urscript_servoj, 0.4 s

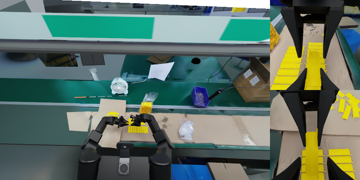R joints -37 17 32 -76 -52 61 68, 442 -25 131, 2 71 -70, 100 -3 0, 41. L joints 33 -19 -30 68 34 -71 -23, 439 18 124, 1 -94 -34, -100 -1 0, 20. Camera -127 -50 1264, 67 0 -75, 1 -100 1
servoj([-0.6381, 0.2987, 0.5578, -1.3312, -0.9082, 1.0663, 1.1820]) # right
rq_move(149) # right
servoj([0.5847, -0.3360, -0.5277, 1.1852, 0.5951, -1.2348, -0.3974]) # left
rq_move(204) # left

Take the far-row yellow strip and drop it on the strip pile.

servoj([-0.5229, 0.5157, 0.4627, -1.4554, -0.9733, 1.0617, 1.1788]) # right
rq_move(147) # right
servoj([0.5915, -0.4961, -0.4832, 1.1460, 0.6077, -1.2649, -0.3170]) # left
rq_move(255) # left
